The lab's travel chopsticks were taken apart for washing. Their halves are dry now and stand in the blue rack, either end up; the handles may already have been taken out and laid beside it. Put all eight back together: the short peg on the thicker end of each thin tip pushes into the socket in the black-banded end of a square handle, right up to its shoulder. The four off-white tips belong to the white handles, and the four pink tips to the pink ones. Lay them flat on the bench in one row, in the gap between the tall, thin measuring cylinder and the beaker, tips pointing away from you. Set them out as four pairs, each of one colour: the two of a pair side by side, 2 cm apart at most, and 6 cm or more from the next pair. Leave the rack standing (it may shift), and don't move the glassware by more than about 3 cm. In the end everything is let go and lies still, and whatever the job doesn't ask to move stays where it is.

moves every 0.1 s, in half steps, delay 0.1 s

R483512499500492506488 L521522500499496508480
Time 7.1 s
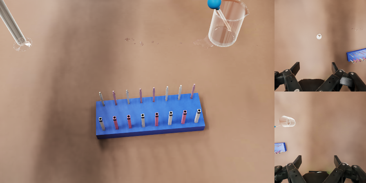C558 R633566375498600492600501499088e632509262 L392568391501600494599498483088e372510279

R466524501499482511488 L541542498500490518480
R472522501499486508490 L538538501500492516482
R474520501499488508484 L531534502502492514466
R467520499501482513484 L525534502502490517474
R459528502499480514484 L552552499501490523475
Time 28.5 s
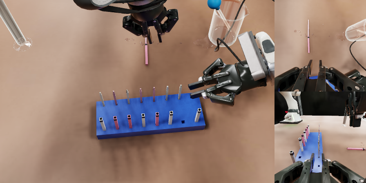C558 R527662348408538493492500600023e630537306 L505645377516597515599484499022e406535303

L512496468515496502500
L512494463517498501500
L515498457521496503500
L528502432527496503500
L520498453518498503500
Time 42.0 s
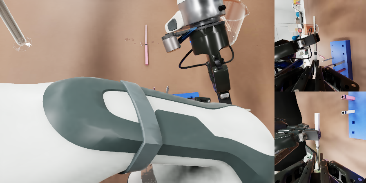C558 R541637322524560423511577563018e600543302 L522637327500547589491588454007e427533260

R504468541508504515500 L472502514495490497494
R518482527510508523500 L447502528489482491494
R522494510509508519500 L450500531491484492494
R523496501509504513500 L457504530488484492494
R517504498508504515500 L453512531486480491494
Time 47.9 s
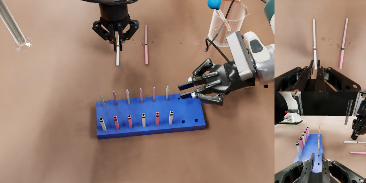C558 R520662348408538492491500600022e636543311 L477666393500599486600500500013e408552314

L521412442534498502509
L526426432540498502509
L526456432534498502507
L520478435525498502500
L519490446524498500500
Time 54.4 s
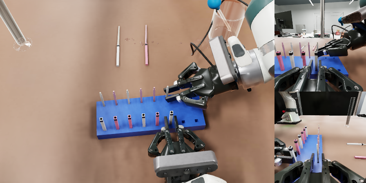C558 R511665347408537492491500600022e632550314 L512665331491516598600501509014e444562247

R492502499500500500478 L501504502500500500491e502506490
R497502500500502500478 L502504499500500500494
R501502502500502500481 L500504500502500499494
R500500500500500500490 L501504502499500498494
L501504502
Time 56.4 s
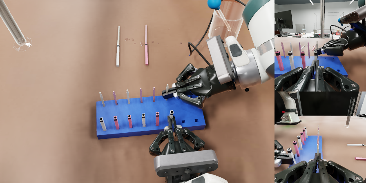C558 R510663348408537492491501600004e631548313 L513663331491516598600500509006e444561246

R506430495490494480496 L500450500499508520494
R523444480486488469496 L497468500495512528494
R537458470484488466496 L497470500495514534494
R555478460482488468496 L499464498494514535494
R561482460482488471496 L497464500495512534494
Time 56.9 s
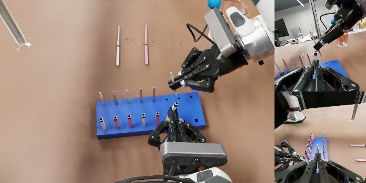C558 R516647342420557479486516598004e626528297 L513652331497520598596527498006e439549247

R559486458482488468496 L497468500494512532494
R556484461484488466496 L497468500494514535494
R549484462484488466496 L497466500494514535494
R549486465482488468496 L496468501492512534494
R546490470484488469496 L497470500494512535494
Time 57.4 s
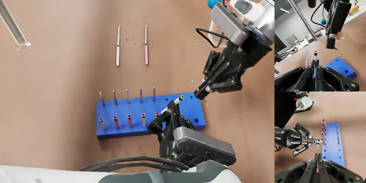C558 R530643332443572461483536592004e623519285 L513646331501526597582556484006e433540249

R540488476485488468496 L497468500494514535494
R532490479484488466496 L496468498494514535494
R529490482484488466496 L495470497492514534494
R526494487484488469496 L494468500492512534494
R525498489484488469496 L494470500494512535494
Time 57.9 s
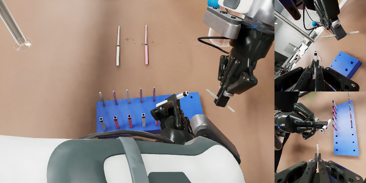C558 R540640325470578445487554583004e620519284 L513638331504533594556577471006e427533252

R520498490484490469496 L493474498494512535494
R517494493485490468496 L492482497494512535494
R515494492485488468496 L495496497492512534494
R512496492482488468496 L500508497492512534494
R503500497482488468496 L507508496494512535494
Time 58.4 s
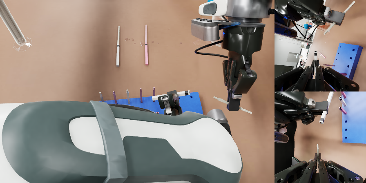C558 R544638321500573432498568573004e615526292 L512636330503540591524588460006e423529254

R494500502484488469496 L513502497494512535494
R491500505490492482496 L509498498496506520494
R491500505490494482496 L506498500496506520494
R497500508487492474496 L509500498495510531494
R485502508488492481496 L516498497496506522494
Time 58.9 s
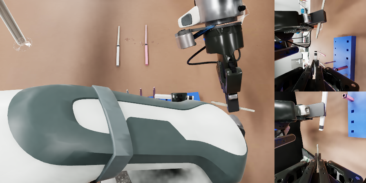C558 R544637321521562424510576564004e607537301 L515637329501546589496589455006e424529255

R477508510496496493496 L516498500498502510494
R497498508 L504500499
R501496504
R500504500 L497496500
R500506500 L497496500
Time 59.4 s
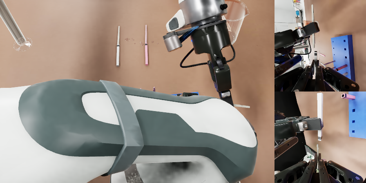C558 R542637322525560424511577563004e602543304 L517637329500547588492588454006e425530256

R498506501 L497496500
R498506501 L497496500
R498504501
hold
hold
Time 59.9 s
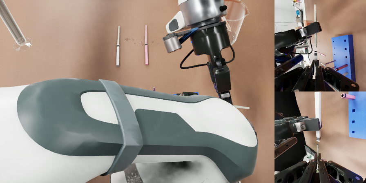C558 R541638322525560424511577563004e602544304 L517637329500546589492588454006e425530256

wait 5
L503498497
L505496493
L509496495
L510498496
L513502499
L513504499
L516504500
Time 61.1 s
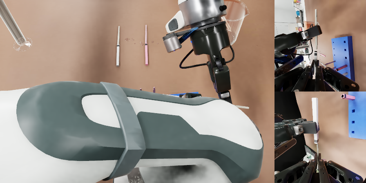C558 R541637322524560424511577563004e602544304 L519636328500546589492588454006e426531255

L517502498
L517502498
L519502497
L521500497
R496500498 L523500496
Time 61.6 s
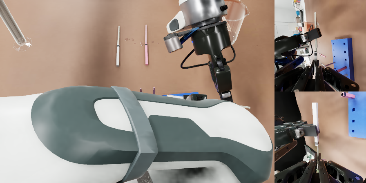C558 R542638322525559424511577563004e602544305 L521636328498546589492588454006e427533255

R494500500 L521500497
R492500499 L520500496
R492500499 L514498498
L501500502
hold
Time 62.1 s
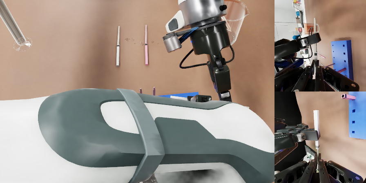C558 R541637322524560424511577563004e602544304 L522636327499546589492588454006e428533255

hold
hold
hold
R501500502499500498518
R501500502500500500518
R494484521500500503518
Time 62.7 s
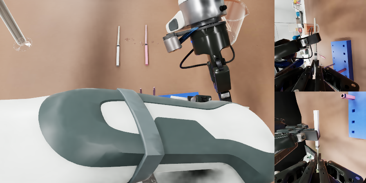C558 R541638322524560423512577563014e603543304 L523636327500546589492588454006e428533255

R488468540502502506508
R503466540508504515500 L472504517495490497494
R521480524511508522500 L447502531489480491494
R528492507509508519500 L450500531488484492494
R521496500506506516500 L456502528488486492494
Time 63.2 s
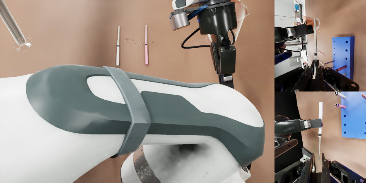C558 R544632330512567427505573568023e607538302 L515636333493551586501586449006e425531258

R511508501508504515500 L450512531489480491494
R514510501509504513500 L449512539488480489494
R513504502508506515500 L457512545487482488494
R498508504507506517500 L457518545485480489494
R497514505507506517500 L460522546486480491494
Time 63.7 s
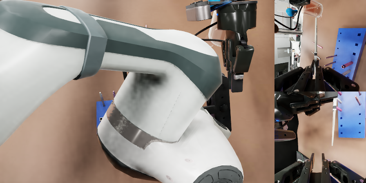C558 R545634331499573432498568573023e614530297 L503639343484561577519579441006e421528264

R493512504508504515500 L467526548486480491494
R485510508508504515500 L470526548488480489494
R483512507508504515500 L473528548488480489494
R484514509508506515500 L473528551488480489494
R483512507509506516500 L474528552486480491494
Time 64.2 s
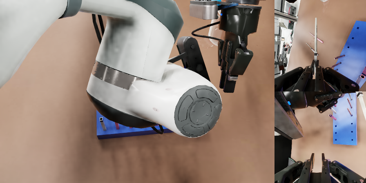C558 R542638334486577437492562578023e617527295 L493646356476571566538569439006e421529271

R483508505508506515500 L476526551486482491494
R483508505508506515500 L476528551486480491494
R481510509509504516500 L474528549488480489494
R483510507509504516500 L477528550488482489494
R481510506507506517500 L476528551485480489494
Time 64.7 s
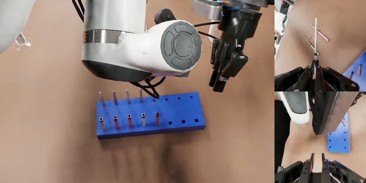C558 R536640337472579445488554583023e619525293 L485653370472580553555558440006e421532280

R480510507509506519500 L474528552484476488494
R484510506508506515500 L483522541486482491494
R478512506508506515500 L483524539485480489494
R474510510510506520500 L482524540484472485494
R471516512513508523500 L476524551481470485494
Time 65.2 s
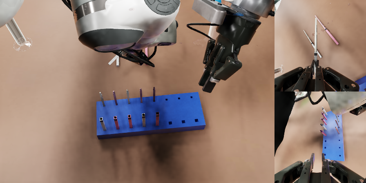C558 R530643339457577453484545588023e621525293 L479659381472590535574543448006e420537291

R472518511513508523500 L479524545481472485494
R470516511511508525500 L490520528480472486494
R470514511510508523500 L491516526480470486494
R472516514510508523500 L490518525480470483494
R468514512513508523500 L493520522480472483494
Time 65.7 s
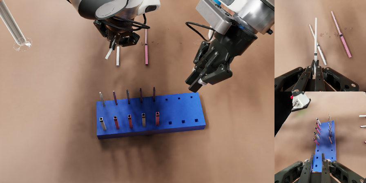C558 R523648343438570465483532593023e624527296 L473664391479597511591523467006e416544303

R468514512513508523500 L498522513481472485494
R471516512513508523500 L501520510481470485494
R471518512511508525500e533538540 L504520505481470485494
R472520511511508525500e540546545 L503518503480470483494
R477522507511508525500 L506516500484474485494
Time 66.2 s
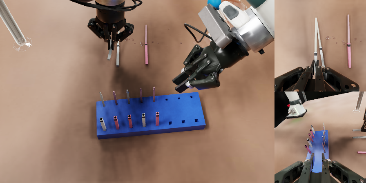C558 R516653346422559477485518597023e629534303 L472669393494599490600506492006e412550311

R478522506511508525500 L506516500487480488494
R481522503511508522500 L506514498493490495494
R486518505512506519500 L506512500
R487510506509506516500 L504510499
R491502505504504510500 L503506500
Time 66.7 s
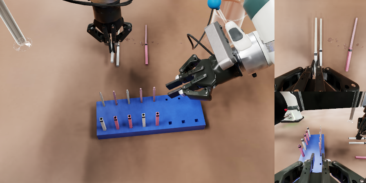C558 R512659347413547486488507599023e638547312 L472672393500599484600500500006e410554315

R493502504504502507500 L501506502
R491502502505502509500 L500506503
R491508502505504512500 L501508502
R495512504505504512500 L501510502
R494506505506504510500e541558517 L503508503
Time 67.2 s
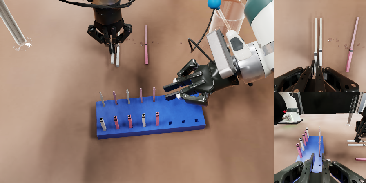C558 R511662347409540490490503599023e642555316 L472673393500599484600500500006e411554315

R493498504504502505500e533546511 L503504503502500499514
R497494503 L503502503502500499507
R501492502 L500502500500500500506
R498490501
R497494500
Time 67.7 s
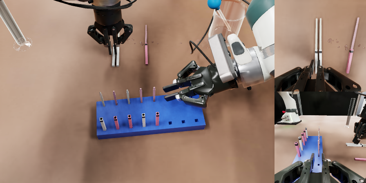C558 R510663347408538492491500600023e648563318 L472674393500599484600500501013e411555315

R500496503
R500496503
R498496501
hold
hold
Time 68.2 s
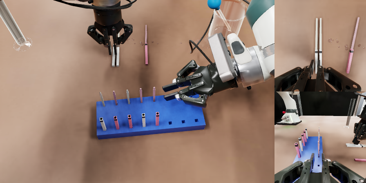C558 R510662347408538492491500600023e647562318 L472674393500599484600500501013e410553314

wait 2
L502462499
L502426496
L506392479513500502500
L509392465525498502500
L521418433537498502509
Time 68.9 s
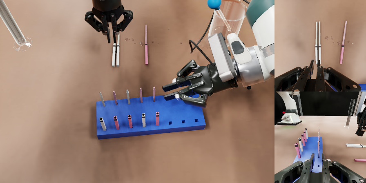C558 R510662347408538492491500600023e647562318 L475655391500600493600500501013e408543307

L523434421540498502509
L523464424534498502507
L520482435528498502500
L516494446525498502500
L509496462517498501500
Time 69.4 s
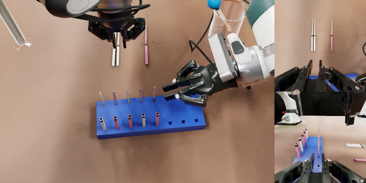C558 R510662347408538492491500600023e647562318 L482645374498598519600502502022e407525288

L511494455517498501500
L514496456523498501500
L526500429527498500500
L514498450516498500500
L508494466518498500500
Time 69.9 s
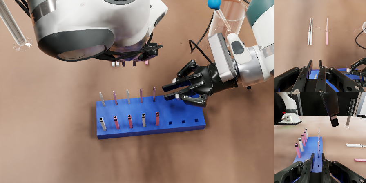C558 R510662347408538492491500600023e647562318 L488644359497593537600502503022e408521278

L511496461521498500500
L527500425527500500500
L517498450517498501500
L509496468518498500500
L512498460521498500500
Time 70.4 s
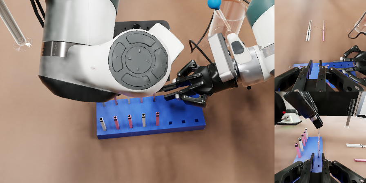C558 R510662347408538492491500600023e647562318 L493644348496585553600502504022e410520269

L526502429527498500500
L516500454517498501500
L513504472518500500500
L515508466525498502500
L520508447525498502500
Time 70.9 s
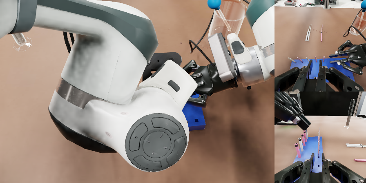C558 R510662347408538492491500600023e647562318 L498644335495572569600502505022e414522262

L523512445531498502500
L518514466534498499500
L517526461540498500500
L520530453541498501500
L514526474540498502500
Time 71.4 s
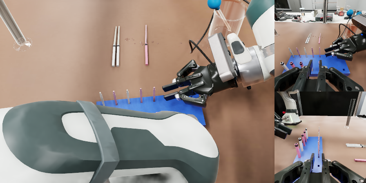C558 R510662347408538492491500600023e647562318 L503650321493545589600501507022e426533250

L511526485538498501500
L509524489538498501500
L508524488538498501500
L507522496524498500500
L505522503507500499500
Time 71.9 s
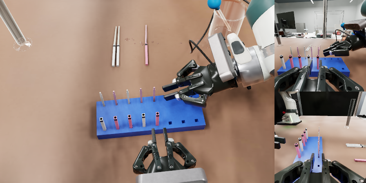C558 R510662347408538492491500600023e647562318 L505657317492515599600500508022e438550239

L501514510
L499512508
L498514504
L498516504
L498510504
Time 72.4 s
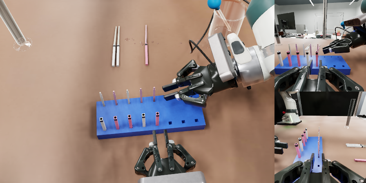C558 R510662347408538492491500600023e647562318 L505660319491515598600500509022e440554238

L500508506
L502510506
L501514507e505514490
L499516508e505516488
L498508504
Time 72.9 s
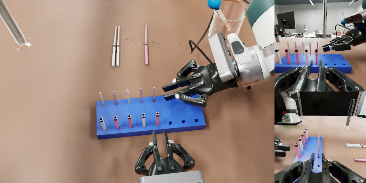C558 R510662347408538492491500600023e647562318 L505664321492516598600500508022e441556238

hold
hold
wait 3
R487506501 L498502513
R476510500 L497504527
R469514501e495546515 L498506531
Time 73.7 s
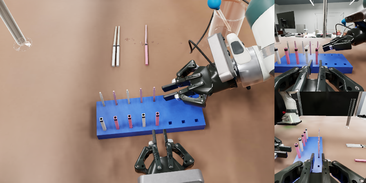C558 R508663347408538491491500600023e647564319 L505664323491516598600500509022e441557238

R473514503e502552514 L501506526
R483508505 L502504517
R489504502 L502504514
R484504500 L500506516
R483508499e502536506 L502506517e503512495
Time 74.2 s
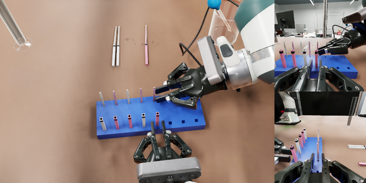C558 R504665347408538491491500600023e646571321 L504665328491516598600500509022e442558239

R483510502e507546508 L503504516e503512492
R491506502 L504502507
R498500501500502503478 L500502500501500502478
R498496501501502502478 L500502500501498502478
R499500498500500500481 L500502500500498500481
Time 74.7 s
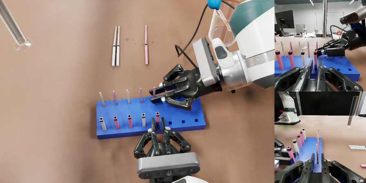C558 R502665347408538492492500600011e647577322 L504665330491516598600500509010e442559239

R499504498498500501490 L503500500500500500491
Re508516501 L501500502500500500494
Re508516501 L501502502500500500494e501504492
L500502500500500500494e501504492
hold
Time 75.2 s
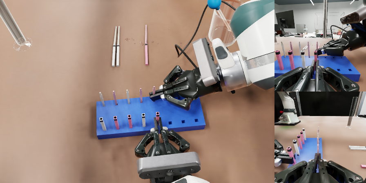C558 R501666347407537492492501600004e648578322 L504665330491516598600500509006e442559238

hold
hold
hold
R500478500 L500476500
R500454500 L500450500
R505428496496496490496 L500444500498504510494
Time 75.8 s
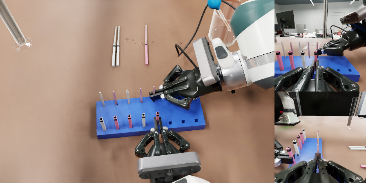C558 R501663347408538492492500600004e647573320 L504662330491516598600500510006e441558238

R509418492491494484496 L502456499497508518494
R508440491491494484496e467384468 L497484500498506513494
R528468481490494482496 L496486501498506515494
R556490470486492481496 L500478500496510525494
R559482470487490482496 L500476500496510522494
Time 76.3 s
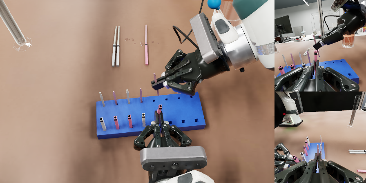C558 R507651344415551484488510599004e640547312 L505655330494518598598518503006e438550239

R550472469489490478496 L498480501496510522494
R553488461486490475496 L498482501496510525494
R553492467487492479496 L500482500497508521494
R554484468487492477496 L503476500496510525494
R560488463483490472496 L503478500494512532494
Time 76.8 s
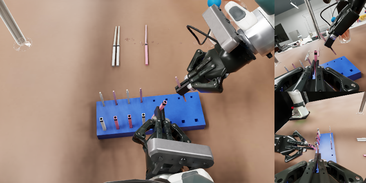C558 R518645337426562474484521596004e635529298 L505651330498521598593536494006e435545240

R544492472489492478496 L500484500495508518494
R535490480490492480496 L501482502496508520494
R544498472485490474496 L504482502494512532494
R556490470480488465496 L506476500492512536494
R548484476481488466496 L507470502491514535494
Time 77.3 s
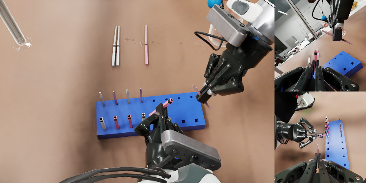C558 R530642330445573461483537592004e630521288 L507647330501526597579559483006e432539242

R538496477481488466496 L506476500492514534494
R539498481481490466496 L506480498494514535494
R534496484482488468496 L507478499494512535494
R532496485482488468496 L507476499492512534494
R528498489482488465496 L508478501492512534494
